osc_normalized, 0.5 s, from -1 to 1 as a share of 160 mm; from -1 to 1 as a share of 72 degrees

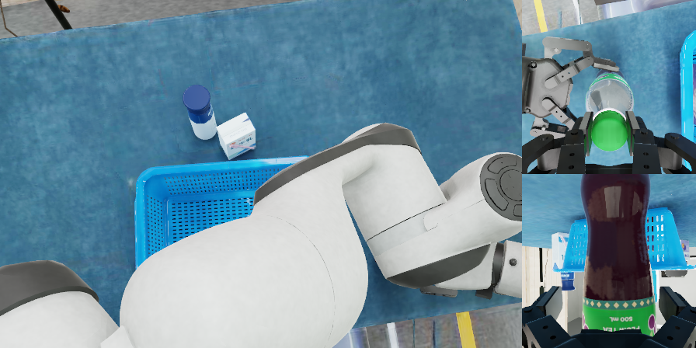R 319 -303 125, 36 89 -27, -92 38 3, 85. L 313 -295 243, -1 -1 -100, 14 99 -1, 28. Camera 216 -38 1086, 26 -3 -97, -11 -99 0

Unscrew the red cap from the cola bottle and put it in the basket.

[-0.003, -0.004, 0.001, 0.001, 0.002, -0.001, -0.05, -0.001, 0.001, -0.004, 0.000, 0.000, 0.000, 0.99]
